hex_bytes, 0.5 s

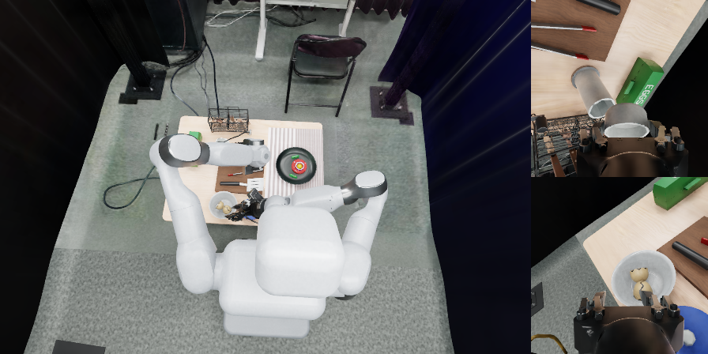R -155 1241 296, -70 71 10, 49 37 79, 55. L -194 1157 593, -58 66 47, -81 -45 -37, 68. Camera 1351, 1 94 35, 100 -1 0

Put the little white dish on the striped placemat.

8008008008008008005CC6EF5A870B87981088958D
